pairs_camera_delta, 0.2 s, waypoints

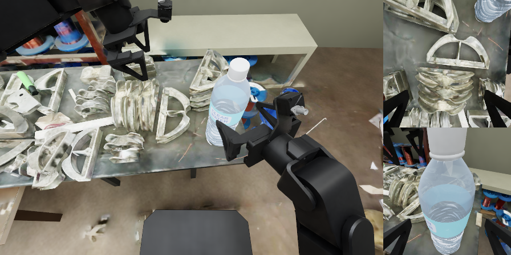R 101 -24 350, -45 -61 66, 89 -40 23, 99. L -112 -157 404, 26 47 84, 8 86 -50, 99. Base. Camera 456, 0 -50 -87

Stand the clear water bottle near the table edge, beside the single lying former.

R: position x=-9 y=-12 z=+16 rotation rx=-0.9 ry=+0.4 rz=-0.4 | L: position x=+1 y=+0 z=+0 rotation rx=+0.0 ry=+1.0 rz=+0.3 | base forward=+0 left=+0 turn_left=+0.0
